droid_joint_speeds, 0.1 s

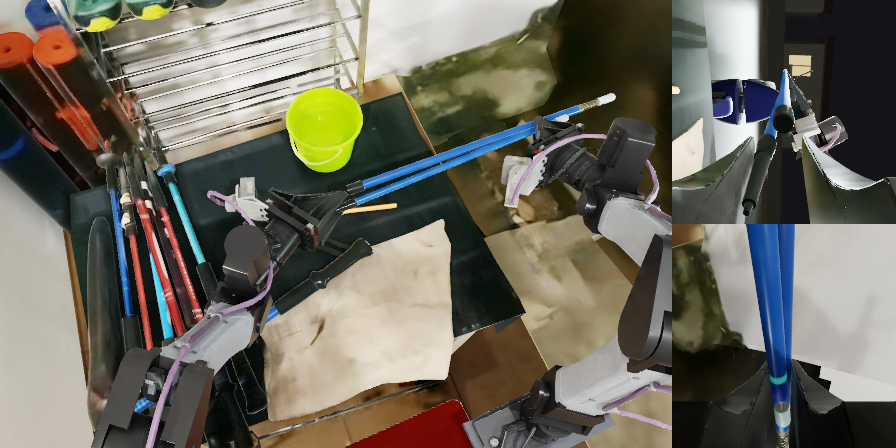R joints -37 97 50 17 -43 -106, 424 -516 141, 92 16 -35, 36 -2 93, 14. L joints -38 132 77 53 19 -90, 425 -135 139, 54 -84 -3, 2 -2 100, 35. Camera 68 17 886, 39 -16 -91, -39 -92 0

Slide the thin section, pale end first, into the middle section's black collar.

[0.00, 0.00, 0.00, 0.00, 0.00, 0.00, 1.00, 0.00, 0.08, -0.12, 0.44, -0.01, -0.20, 0.67]
